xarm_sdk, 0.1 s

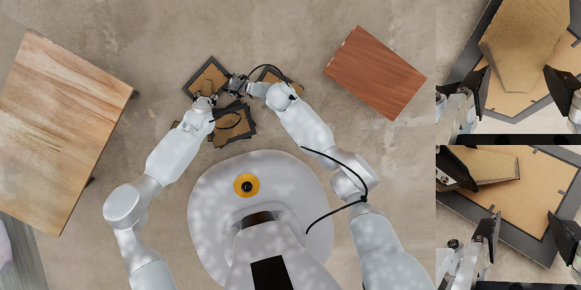R 490 -37 25, 38 58 -72, 84 -54 2, 47. L 472 42 28, 30 -15 -94, 45 89 0, 51. Camera 467 -19 1162, -20 8 -98, -31 -95 -1
right.set_servo_cartesian([489.7, -37.4, 24.8, 178.5, -43.8, 58.4])
right.set_gripper_position(414)
left.set_servo_cartesian([472.3, 42.3, 27.8, 180.0, 19.4, 153.2])
left.set_gripper_position(451)

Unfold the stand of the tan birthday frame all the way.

right.set_servo_cartesian([481.8, -44.2, 15.7, 179.0, -42.4, 57.8])
right.set_gripper_position(410)
left.set_servo_cartesian([472.3, 42.3, 27.8, 180.0, 19.3, 153.2])
left.set_gripper_position(94)
